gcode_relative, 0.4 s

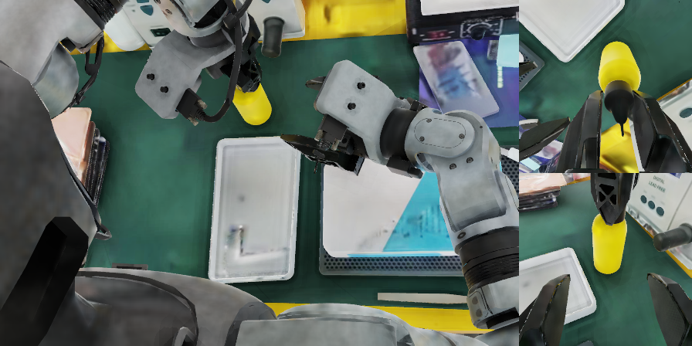R 257 -64 69, 33 89 -32, 94 -35 -1, 56. L 287 -2 92, -2 0 -100, 64 76 -1, 20. Camera 1 -196 698, 28 25 -93, 10 -97 -23

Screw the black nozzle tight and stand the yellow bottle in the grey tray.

T1 G91 G1 X0.3 Y-1.3 Z1.5 A0.0 B0.0 C0.0 S55.9
T2 G91 G1 X-53.1 Y-5.1 Z28.9 A0.2 B-0.5 C0.0 S0.0
